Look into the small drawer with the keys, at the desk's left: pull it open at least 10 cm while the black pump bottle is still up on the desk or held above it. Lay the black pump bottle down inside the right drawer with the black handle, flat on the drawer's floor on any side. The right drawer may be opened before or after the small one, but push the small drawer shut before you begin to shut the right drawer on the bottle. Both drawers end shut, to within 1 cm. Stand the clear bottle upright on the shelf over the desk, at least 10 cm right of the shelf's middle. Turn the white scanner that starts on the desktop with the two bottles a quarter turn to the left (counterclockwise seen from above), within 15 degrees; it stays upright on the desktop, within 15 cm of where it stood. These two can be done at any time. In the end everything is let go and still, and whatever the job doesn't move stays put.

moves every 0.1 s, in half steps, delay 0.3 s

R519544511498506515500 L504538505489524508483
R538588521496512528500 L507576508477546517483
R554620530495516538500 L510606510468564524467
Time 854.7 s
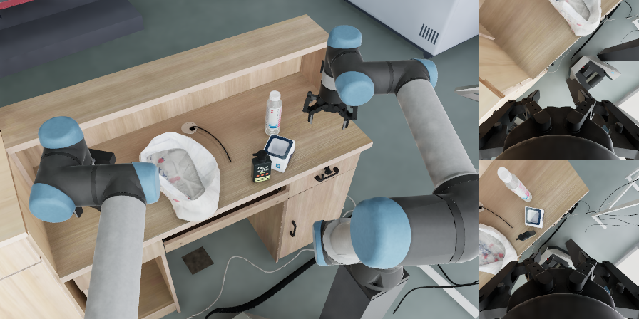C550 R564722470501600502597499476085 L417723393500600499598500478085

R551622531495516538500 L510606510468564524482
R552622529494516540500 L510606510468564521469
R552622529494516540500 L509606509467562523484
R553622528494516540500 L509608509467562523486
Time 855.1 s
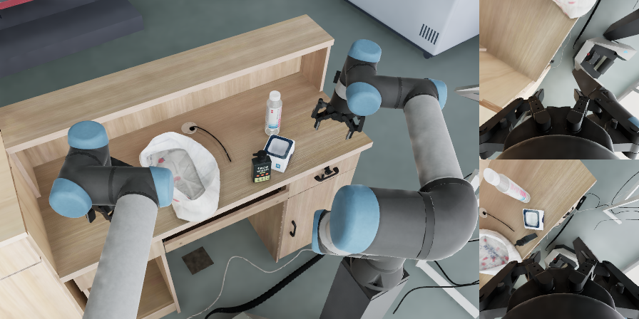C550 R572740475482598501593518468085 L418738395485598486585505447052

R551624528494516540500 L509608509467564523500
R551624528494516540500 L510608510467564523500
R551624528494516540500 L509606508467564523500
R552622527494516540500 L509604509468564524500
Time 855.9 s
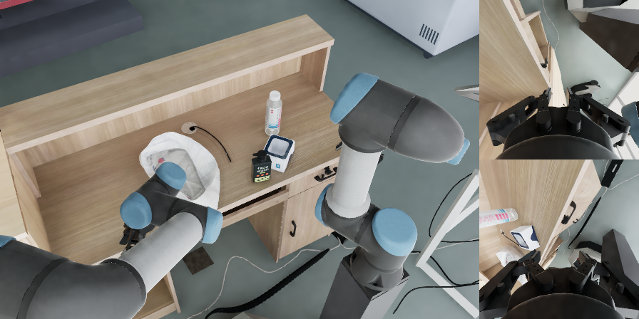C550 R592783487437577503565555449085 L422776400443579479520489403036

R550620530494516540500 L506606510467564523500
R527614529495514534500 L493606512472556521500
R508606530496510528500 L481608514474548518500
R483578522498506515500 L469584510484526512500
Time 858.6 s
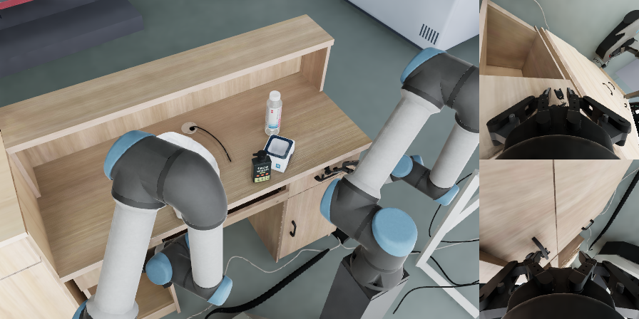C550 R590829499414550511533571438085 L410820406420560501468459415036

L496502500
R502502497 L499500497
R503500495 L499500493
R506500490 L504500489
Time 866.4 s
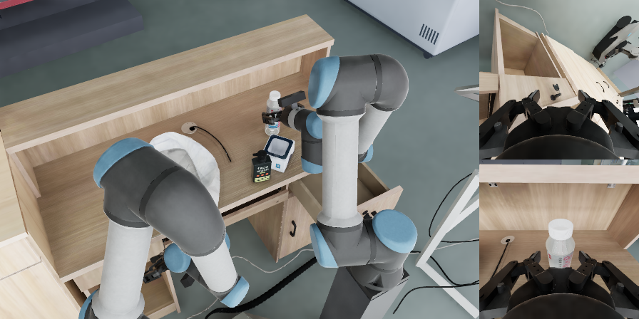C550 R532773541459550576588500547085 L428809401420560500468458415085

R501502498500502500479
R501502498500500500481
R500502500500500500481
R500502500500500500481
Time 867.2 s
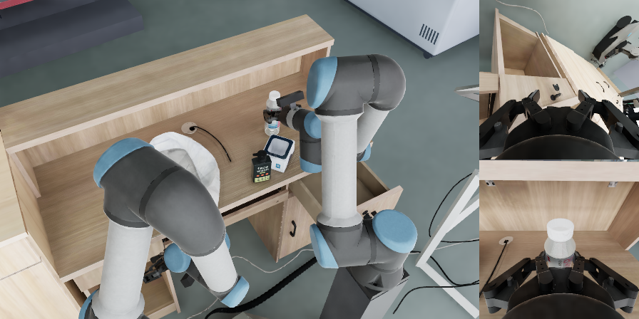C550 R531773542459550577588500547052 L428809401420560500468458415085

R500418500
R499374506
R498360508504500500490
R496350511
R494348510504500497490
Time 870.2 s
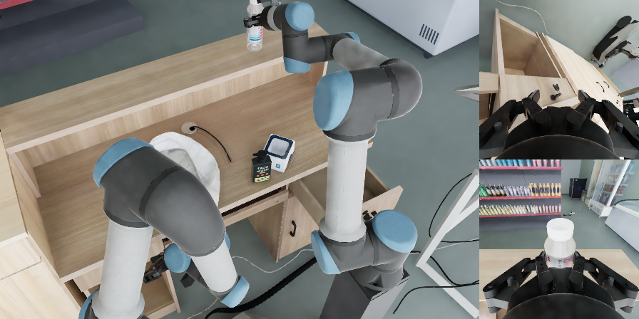C550 R514701575459551576588500547052 L428809401420560500468458415085

R500534500
R500532500
R500526500
R499522502
R499518502500500500533
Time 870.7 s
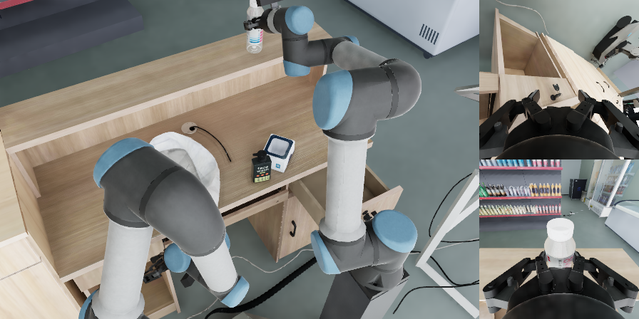C550 R514704575459550577588500547052 L428809401420560500468458415085

R499518502498500499533
R500516500498500499533
R500516500498500499524
R500514500498500499512
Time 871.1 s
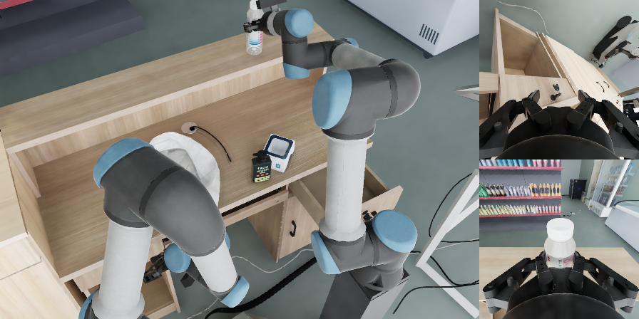C550 R514705575459549577588500547061 L428809401420560500468458415085

R500514500
R500512500
R499508502
R499506502
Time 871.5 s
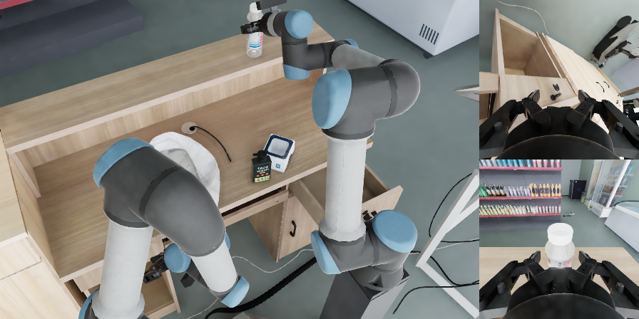C550 R514707575459550577588500547085 L428809401420560500468458415085

hold
hold
hold
R517490466
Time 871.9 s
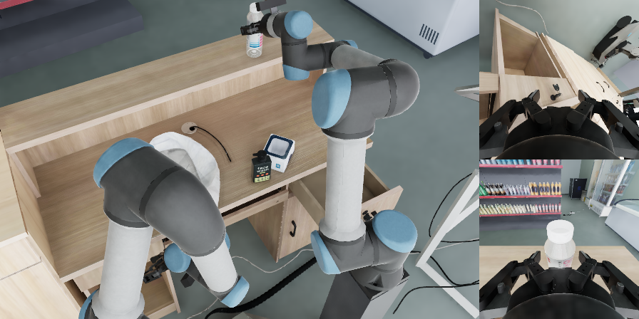C550 R514708575459550576588500547085 L428809401420560500468458415085

R535482433
R548484401
R547490396
R530526389500504500500
R518554386
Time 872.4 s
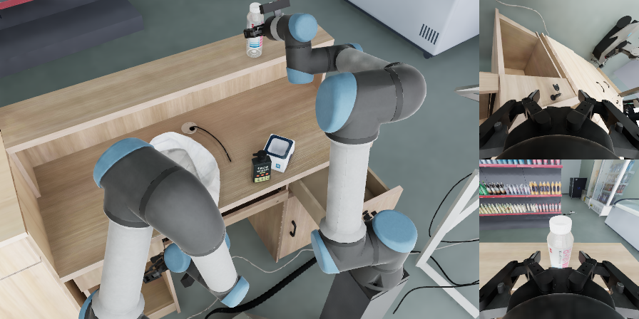C550 R518706566460551576588500547085 L428809401420560500468458415085

R507580385500508500500
R506582387500508500500
R504582386500508500500
R504582386500506500500
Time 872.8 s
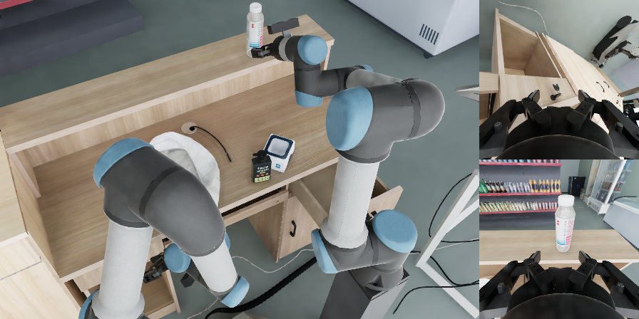C550 R523715545461551577589500545085 L428809401420560500468458415085

R504582386500506500500
R503584387498508499500
R503582387498508499500
R504584386500508500500
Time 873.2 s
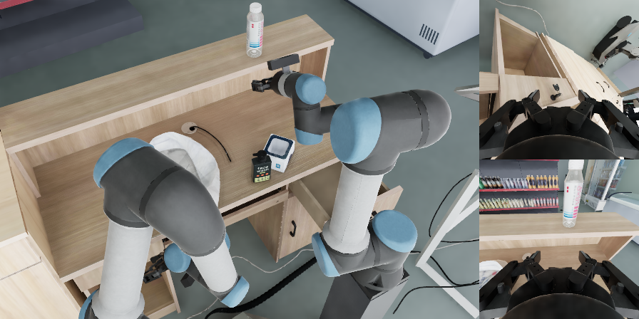C550 R523732524465552578591500541085 L428809401420560500468458415085

R503586387499506502500
R503588387497506501500
R503588387497508501500
R504590386498508499500
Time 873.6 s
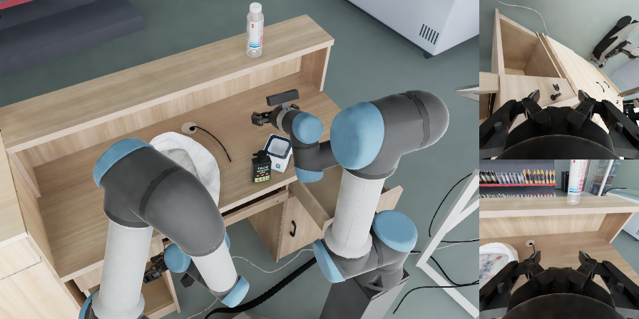C550 R524747504469553579593500536085 L428809401420560500468458415085

R503590387498508499500
R503590387498506499500
R503572408
R503556429499504502500
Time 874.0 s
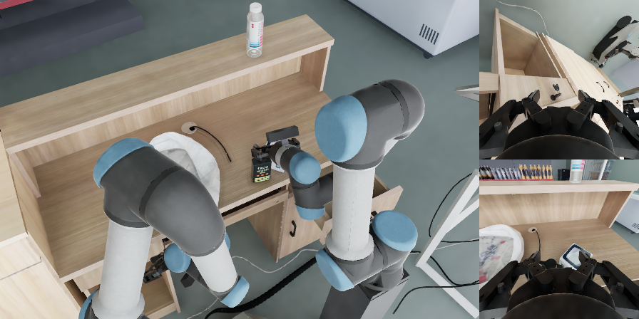C550 R524764483473554580595500532085 L428809401420560500468458415085

R502528464
R502512485
hold
hold
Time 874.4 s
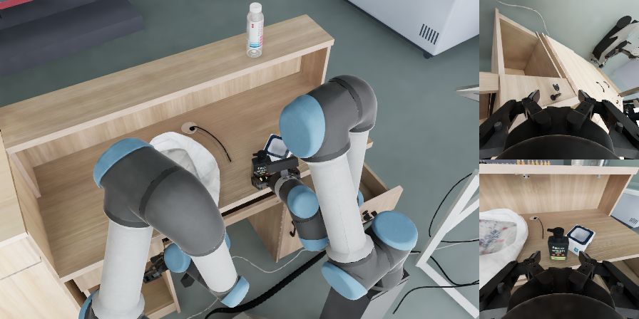C550 R525775469475554580595500530085 L428809401420560500468458415085

R489516524500506500500
R477532549500510500500
R474544568500510500500
R479544566
R486538558
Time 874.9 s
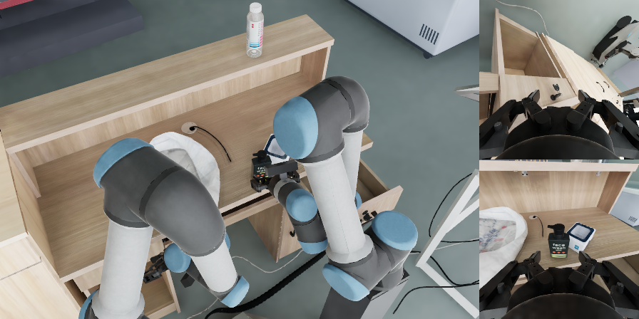C550 R523778473477554581596500527085 L428809401420560500468458415085

R487532548
R492518530500500500460
R496510516500500500460
R499500506500500500460
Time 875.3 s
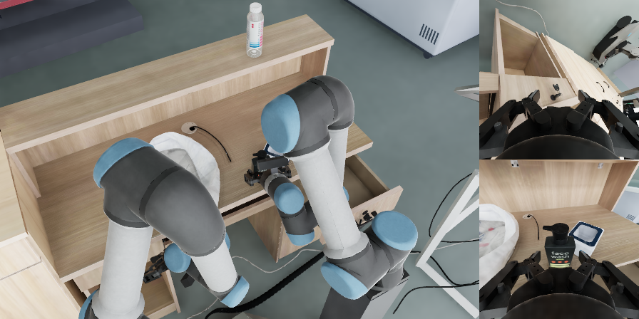C550 R520785483479555581597500525085 L428809401420560500468458415085

R498500503500500500465
R499500502500500500475
R499500502500500500475
R499500502500500500475
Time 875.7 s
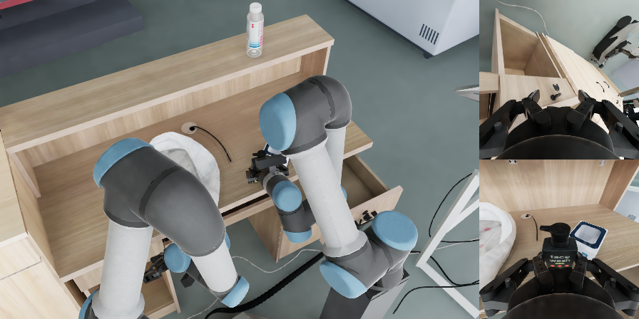C550 R520786485479555581597500525059 L428809401420560500468458415085

R515478494489506503490
R530456487477512503490
R557466472457522508490
R571494464447528509490
R588514465439536514490
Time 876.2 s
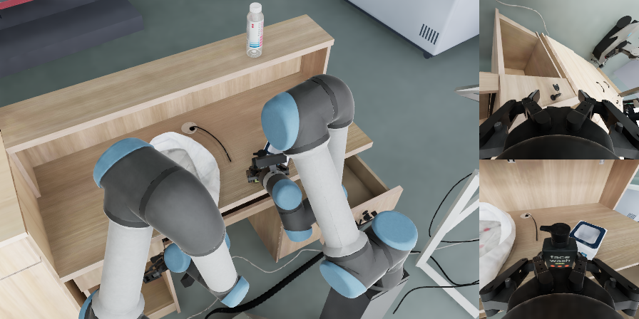C550 R522783484481560578598502522059 L428809401420560500468458415085

R594514475441538515490
R604512490444542519490
R608512499447544521490
R616514510451548523490
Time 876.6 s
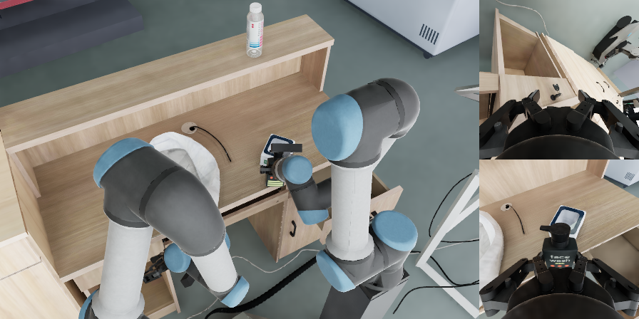C550 R536784478490583555599513499059 L428809401420560500468458415085

R619516516454548525490
R618520522456548526490
R614526522456548526490
R603540516452548524490
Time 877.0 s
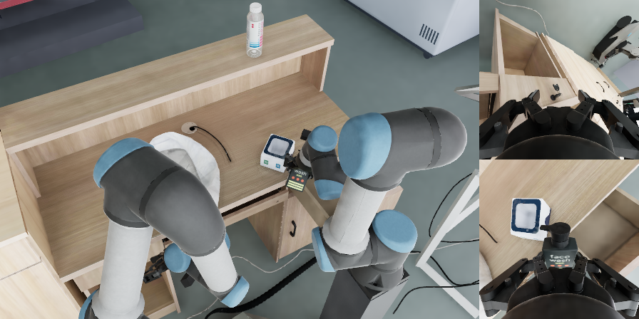C550 R557787479489596527591520465059 L428809401420560500468458415085

R597552511451548523490
R584570501451548523490
R575582496452548521490
R558596494456540517490
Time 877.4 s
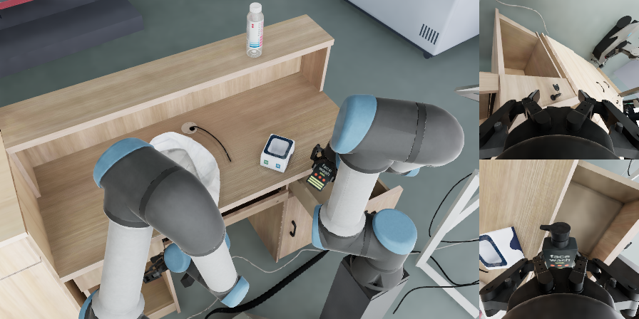C550 R577794481478598502573518433059 L428809401420560500468458415085

R549602495462534515490
R527602497477520508490
R514598499491510504490
R503576502
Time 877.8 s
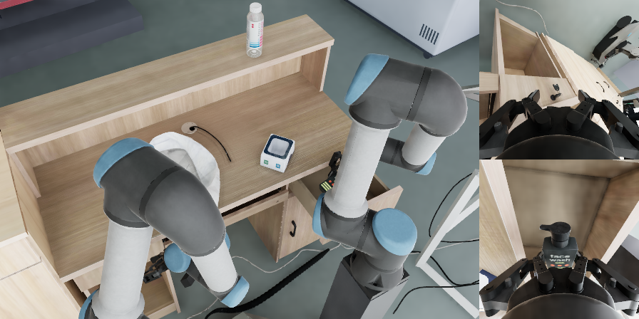C550 R588811480465592482551503414059 L428809401420560500468458415085

R502558501
R500528500
R500516500
R500504500500500500516
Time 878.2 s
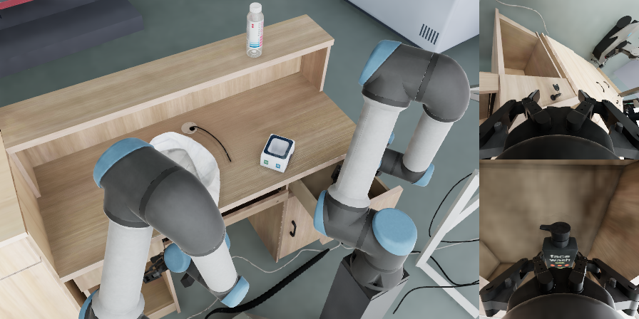C550 R590825480463591480547500412059 L428809401420560500468458415085

R500504500500500500516
R500502500500500500516
R502502501500500500511
R500500500
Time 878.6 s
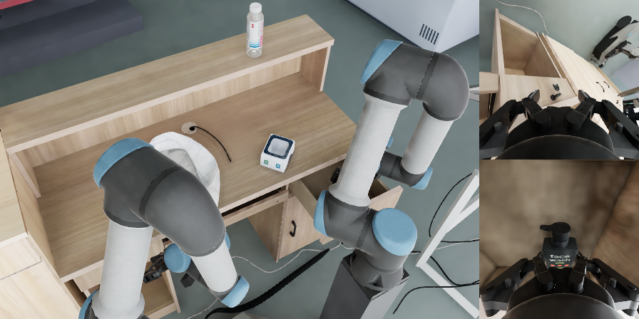C550 R590827480463591480547500412065 L428809401420560500468458415085

R501500503
hold
hold
hold
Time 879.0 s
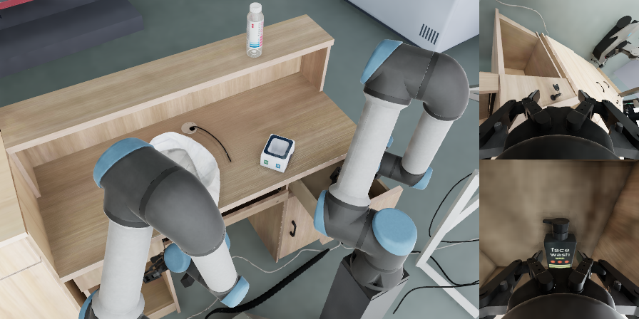C550 R590828480463591480547500412075 L428809401420560500468458415085

hold
R515464506
R532430513503500499500
R559398510519492495483
R572394502534486492483
R588398483551476492466
R594406472557472493481
R596430448564464497466
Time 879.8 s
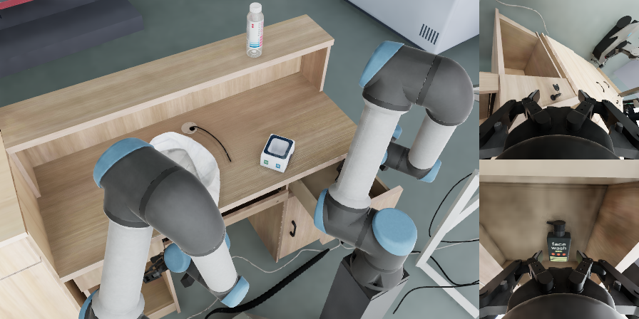C550 R598813481465593487551507414061 L428809401420560500468458415085

R592446434564462501481
R584474423562458505466
R578488429557458504481
R550498452539472504483
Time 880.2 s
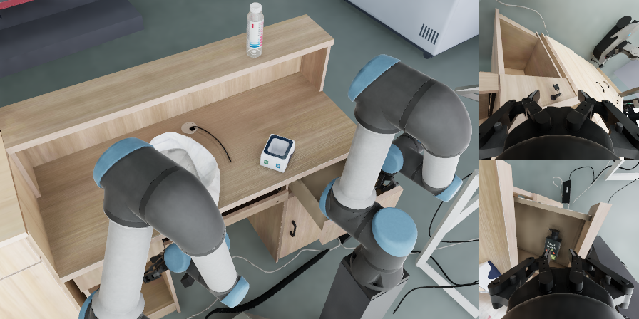C550 R615799473466593516567536435027 L428809401420560500468458415085

R545518465540470502490
R543540472545464502493
R551578478556452502493
R543596492556450499500
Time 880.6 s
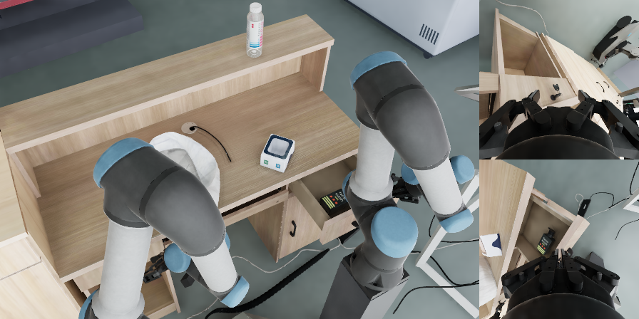C550 R626798464459584534577552463007 L428809401420560500468458415085

R525602512544460499500
R515592522533468498500
R501564526516484500499
R495540522507494499499
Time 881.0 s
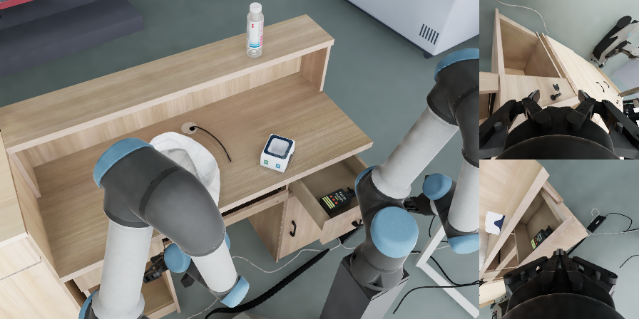C550 R634813461446570546581558507001 L428809401420560500468458415085

R490514522501500498499
R488506525504498497499
R482500536507494495499
R477500542510494494499
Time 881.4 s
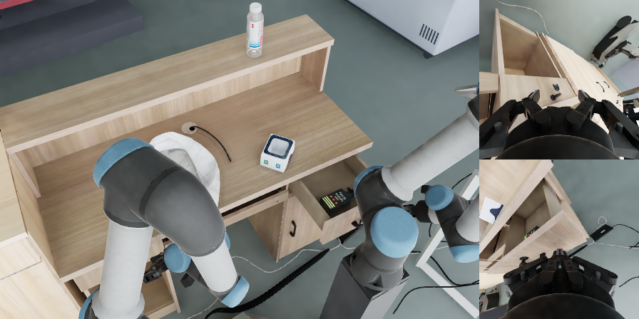C550 R634822466443567548580557516001 L428809401420560500468458415085

R467502559515490490499
R461502570520488488499
R450500589524484486499
R444498600527482485499
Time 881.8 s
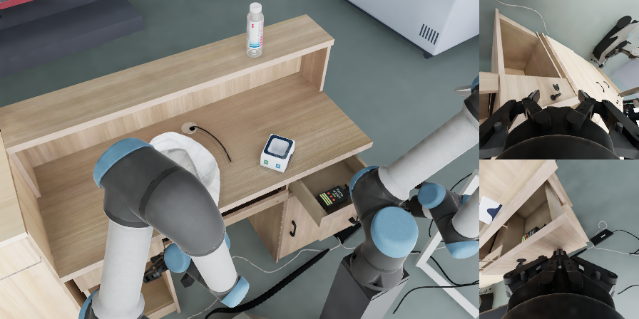C550 R630823473444566549582553523001 L428809401420560500468458415085

R439496606528480483499
R440496604529480484499
R444498597527482485499
R448500593526484487499
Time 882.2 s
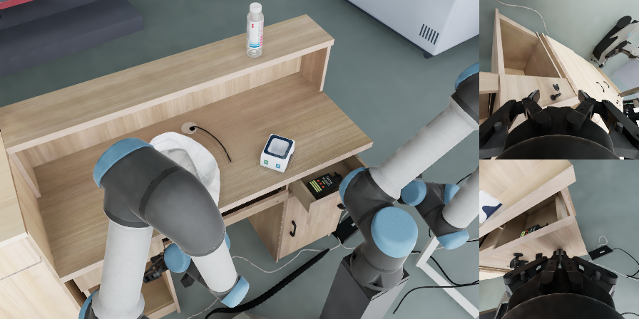C550 R621822490445564554583539539001 L428809401420560500468458415085

R456500579520486488499
R462500568519488490499
R472500551514490492499
R477502542513492493499
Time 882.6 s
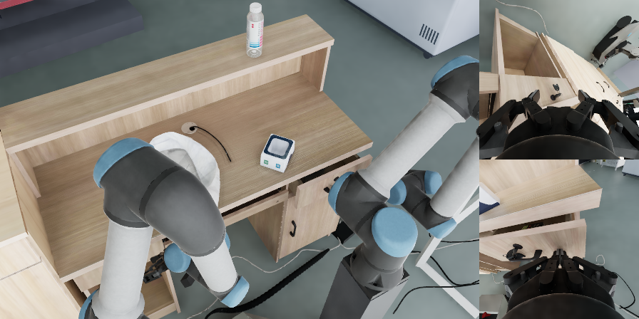C550 R612822507444560558581524553001 L428809401420560500468458415085

R485500526507496495499
R489500519506498497499
R495500509
R497500505
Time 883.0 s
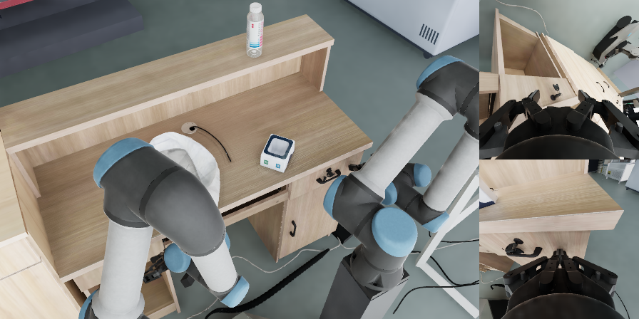C550 R607822515444558560579516559001 L428809401420560500468458415085

hold
hold
R512480466496500500516
R524460433491502500516
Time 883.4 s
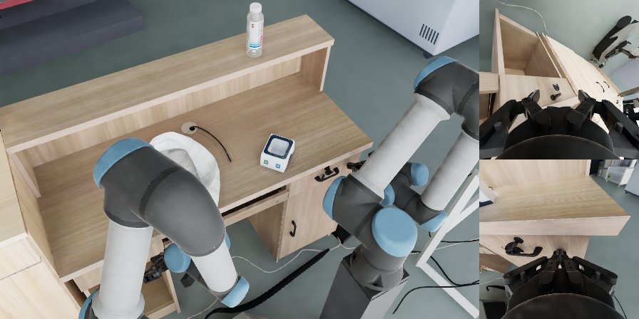C550 R607822516444557560579515559001 L428809401420560500468458415085

R502424414477512496533
R470402422464520494521
R434388442456534493534
R420388462457544494521
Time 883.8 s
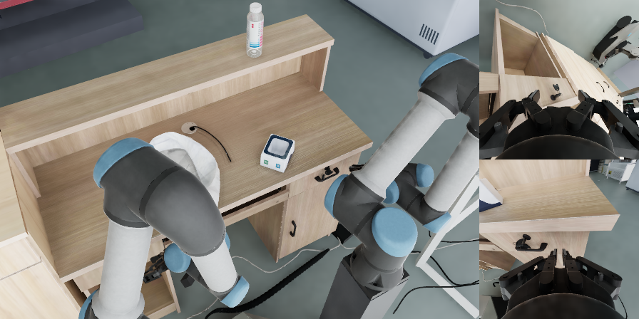C550 R609816507446561558580518557017 L428809401420560500468458415085

R401394484462554495534
R398400494465558497521
R431438500479538497517
R424448501477540496522
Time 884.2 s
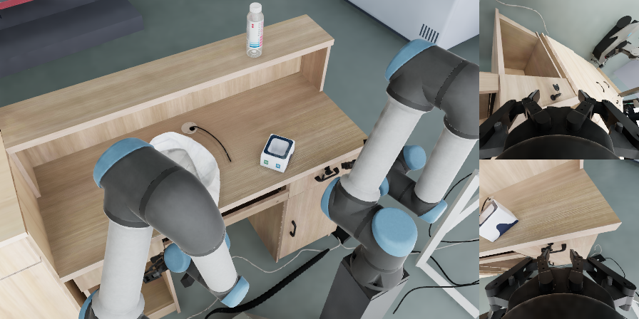C550 R595796499462578550592527528051 L428809401420560500468458415085

R406450500472546496517
R365442496462564495516
R361456491459562495500
R357478484457558494500
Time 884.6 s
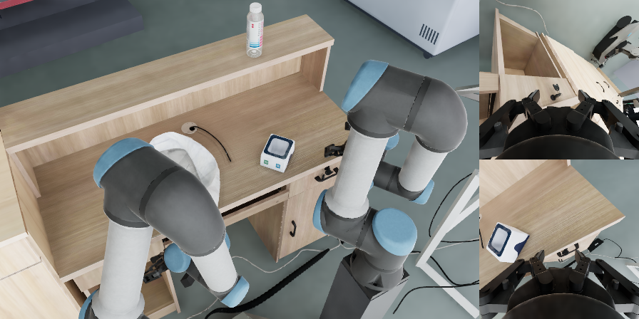C550 R579785499477587544596527496081 L428809401420560500468458415085

R356488483458556497500
R355502481458554497500
R354506478458554497500
R382506482465542497500
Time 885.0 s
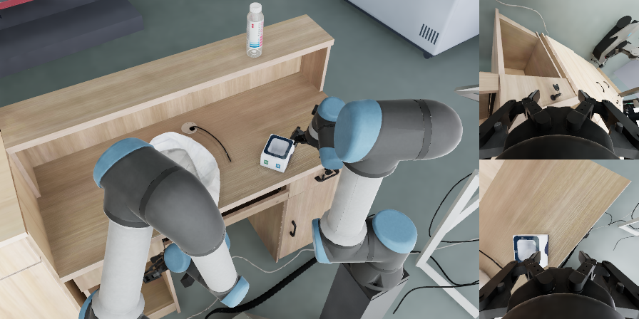C550 R553780496494597525587517454085 L428809401420560500468458415085

R409504486471534498500
R456502493487516499500
R480500498494508499500
hold
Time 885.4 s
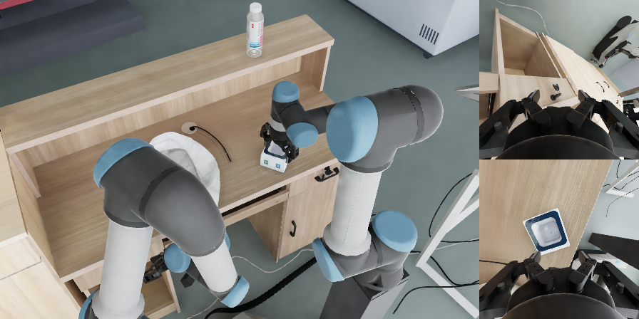C550 R531781493499600503570502429085 L428809401420560500468458415085

hold
hold
hold
R490524513
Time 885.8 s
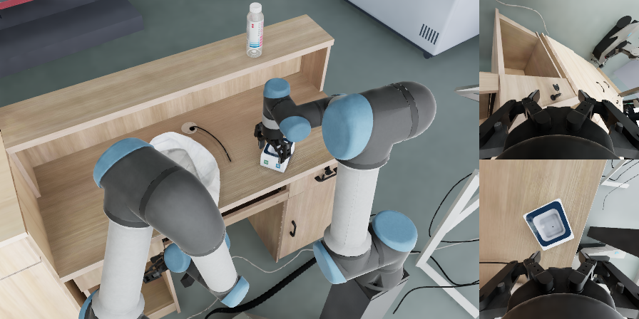C550 R528781493500600500568500426085 L428809401420560500468458415085

R484546525
R484564525
R490564517
R496554507
R499546502
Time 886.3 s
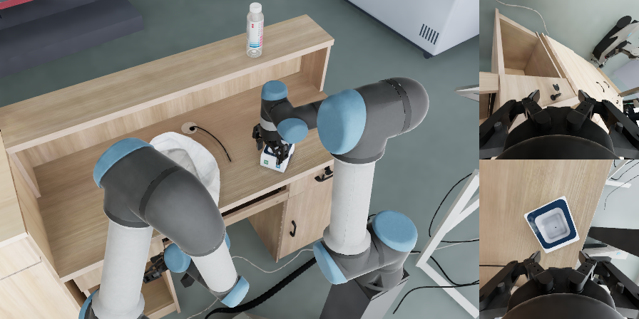C550 R526787496500600500568500426085 L428809401420560500468458415085

R517524494500490500500
R536512488500480500500
R562502484500462500500
R573500484500452500500
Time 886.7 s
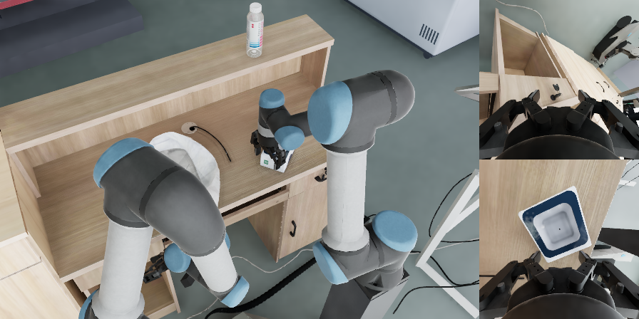C550 R526796497500600500569500427085 L428809401420560500468458415085

R580500488500444500500
R583498491500444500500
R582498500502440501500
R584498506502438501500
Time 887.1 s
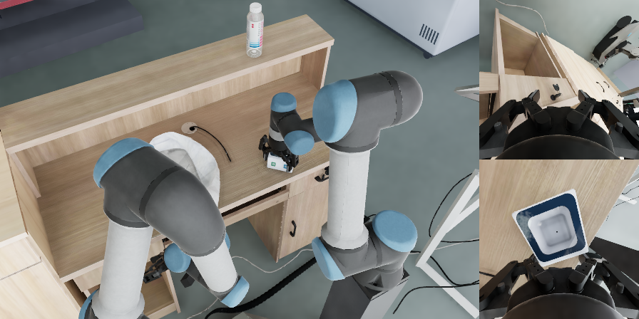C550 R538796494500600500586500449085 L428809401420560500468458415085

R579498519502432501500
R577498527500430500500
R567498544500428500500
R558498556500428500500
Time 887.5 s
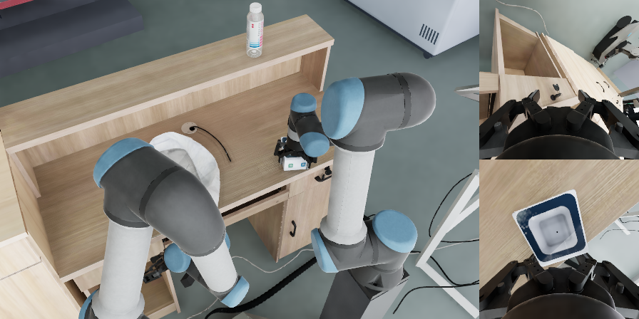C550 R553796495500600500599500486085 L428809401420560500468458415085

R536498571502432501500
R522498576500434500500
R497500579500442500500
R482500577500446500500
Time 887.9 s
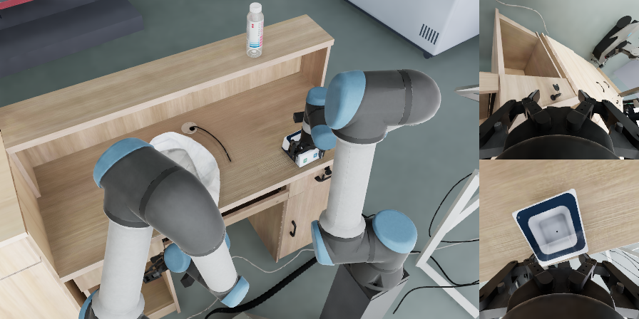C550 R564796504499600500595501532085 L428809401420560500468458415085

R468502562500458500500
R463500550500466500500
R466502532500478500500
R471500523500484500500
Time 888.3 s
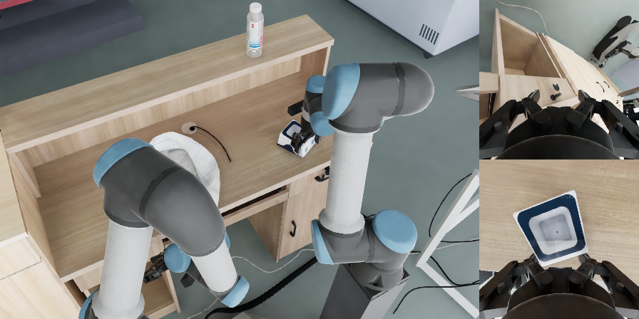C550 R561796518499600500579500562085 L428809401420560500468458415085

R493484501500492500500
R510464487
R522436473
R522420469
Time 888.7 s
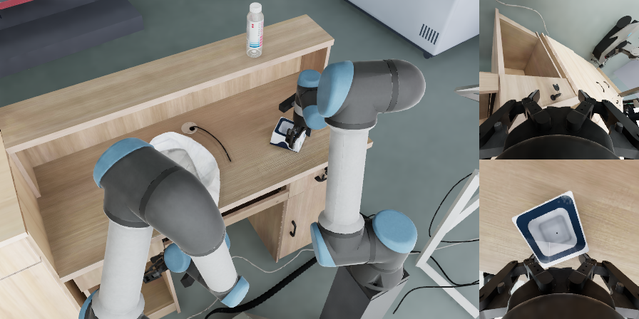C550 R556795522499600500571500570085 L428809401420560500468458415085

R523412463
R523414458
R521432462
R518448469
